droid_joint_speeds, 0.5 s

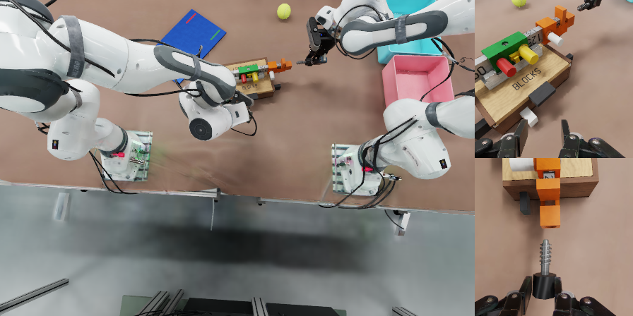R joints -68 25 92 -144 -24 143 -58, 402 -271 139, -5 22 -97, 98 19 -1, 27. L joints -92 4 14 -142 81 153 -122, 167 4 141, 58 -34 -74, -50 -87 0, 40. Camera -246 9 1035, 22 1 -98, 6 -100 0

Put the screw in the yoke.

[0.16, 0.00, -0.17, 0.01, -0.05, 0.06, -0.03, 1.00, 0.00, 0.00, 0.00, 0.00, 0.00, 0.00, 0.00, 0.53]
